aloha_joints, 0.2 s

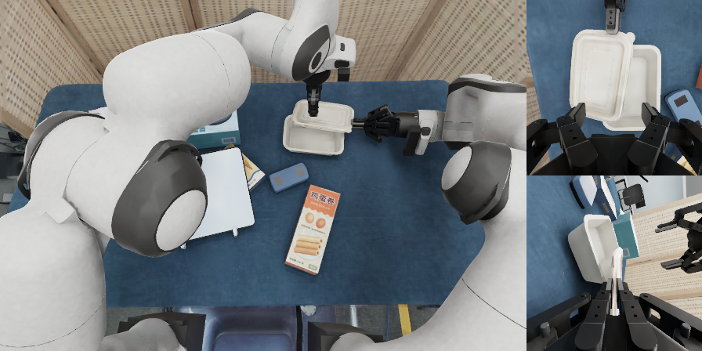R joints -23 55 -1 -87 70 89 96, 634 -270 71, 12 97 -21, 29 17 94, 5. L joints -16 42 -16 -80 3 124 18, 642 -128 155, -1 -15 -99, -100 6 0, 70. Camera 137 -19 826, 38 2 -92, 6 -100 0
[-0.286, 0.725, -0.279, -1.391, 0.051, 2.157, 0.323, 0.83, -0.396, 0.960, -0.020, -1.524, 1.225, 1.555, 1.680, 0.06]

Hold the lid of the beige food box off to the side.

[-0.286, 0.725, -0.279, -1.391, 0.051, 2.157, 0.323, 0.83, -0.419, 0.882, 0.007, -1.615, 1.262, 1.578, 1.482, 0.00]
